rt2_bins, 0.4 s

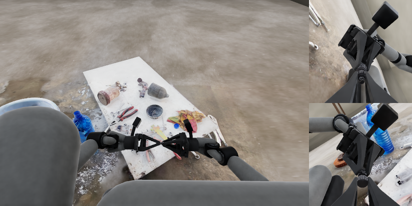R 400 9 185, 2 100 0, 87 -1 -48, 13. L 401 43 185, -1 -100 -1, -43 0 90, 11. Base. Camera 64 58 767, 71 0 -71, 1 -100 1

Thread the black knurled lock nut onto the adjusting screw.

0 127 128 127 129 170 129 255 127 128 127 129 33 125 255 128 128 128
